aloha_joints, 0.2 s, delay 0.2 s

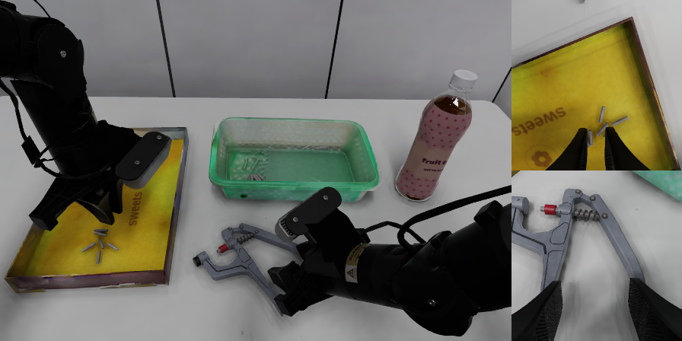R joints 45 107 -31 5 -24 -4, 271 -49 33, 51 47 -72, 67 -74 0, 49. L joints -19 102 -67 -1 58 90, 313 195 89, -2 -3 -100, -95 31 0, 12. Camera 15 2 445, 73 0 -68, 1 -100 1
[-0.331, 1.784, -1.173, -0.025, 1.006, 1.577, 0.12, 0.780, 1.864, -0.538, 0.091, -0.421, -0.065, 0.49]

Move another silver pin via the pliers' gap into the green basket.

[-0.333, 1.793, -1.121, 0.018, 0.957, 1.744, 0.11, 0.779, 1.864, -0.541, 0.092, -0.421, -0.066, 0.49]
